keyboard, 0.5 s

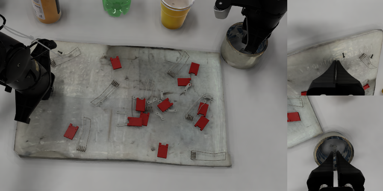R 254 653 461, -2 100 8, 39 -7 92, 5. L -139 683 343, 12 96 25, 22 -27 94, 0. Camera 710, 6 89 44, 100 -7 0

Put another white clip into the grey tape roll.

R> a1 f5 s1 z10
